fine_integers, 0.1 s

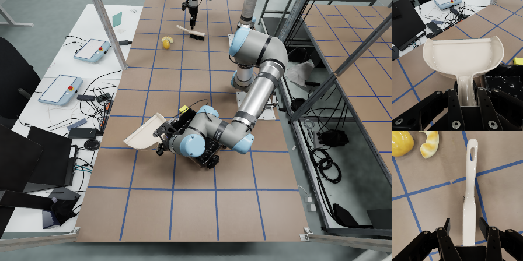R 464 -420 119, 0 0 -100, -25 -97 0, 60. L 589 790 251, 45 -38 -81, -64 -77 0, 30. Camera 453 1132 999, -3 -48 -87, -100 -1 3
46365,-41990,11873,-31150,3964,32,6048,58882,79024,25062,26310,-9505,8572,2979

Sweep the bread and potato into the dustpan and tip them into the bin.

46320,-43545,10573,-31118,4196,37,6008,58891,79022,25070,26323,-9497,8568,1
